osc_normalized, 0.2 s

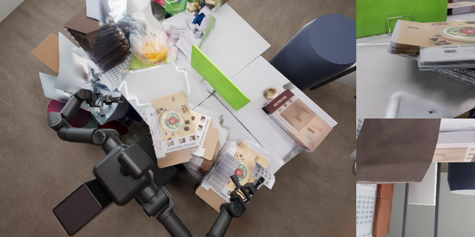R 544 -586 309, 97 -15 -17, 18 2 98, 2. L 184 487 180, 76 -49 -43, -36 23 -90, 35. Camera 253 -105 1484, 13 14 -98, 75 -66 0

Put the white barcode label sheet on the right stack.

[-0.074, -0.015, -0.108, 0.000, 0.000, 0.000, 1.00, 0.000, 0.000, 0.000, 0.000, 0.000, 0.000, 0.32]
